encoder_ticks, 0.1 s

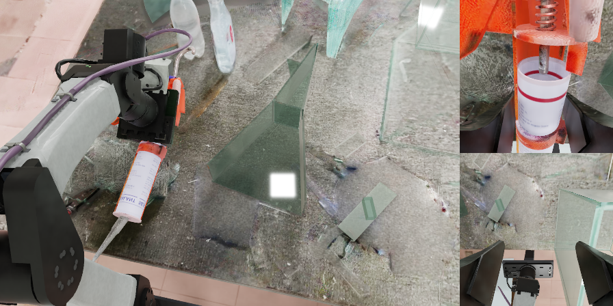R joints -12 85 110 -86 -6 -9, 277 -278 318, 48 -1 -87, -2 -100 0, 87. L joints 9 90 64 -42 1 7, 318 281 98, 37 4 -93, 3 -100 -4, 51. Camera 0 3 709, 44 18 -88, 20 -97 -10
1913,3021,3302,1065,1985,1941,87,2147,3069,2772,1565,2055,2130,51

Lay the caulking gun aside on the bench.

1913,3021,3302,1065,1985,1941,87,2213,3155,2889,1529,2061,2053,20
